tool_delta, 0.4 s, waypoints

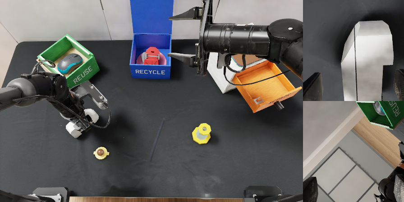R 41 404 367, -86 33 38, -4 70 -71, 75. L -256 668 272, 0 100 2, 69 1 -73, 68. Camera 718, -3 90 44, 100 3 0

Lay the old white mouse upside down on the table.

R500501500499500499501 L499501505499499500499
